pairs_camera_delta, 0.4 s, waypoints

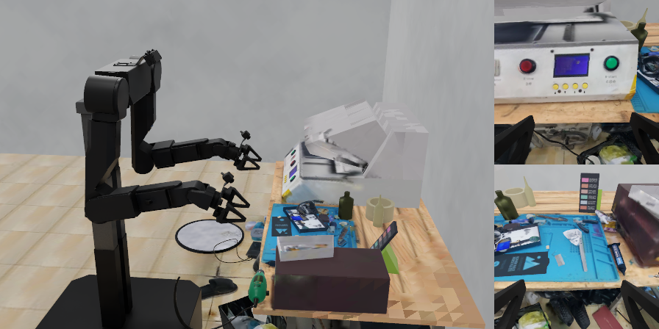R -9 151 1690, 93 38 2, -12 35 -93, 99. L 43 -6 2132, 92 38 5, -9 33 -94, 99. Camera 846, 0 -94 -34

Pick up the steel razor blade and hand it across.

R: position x=+37 y=+13 z=+12 rotation rx=-1.0 ry=-11.0 rz=+6.0 grip=-33 | L: position x=+10 y=+11 z=-36 rotation rx=+4.4 ry=+12.9 rz=+1.9 grip=-14
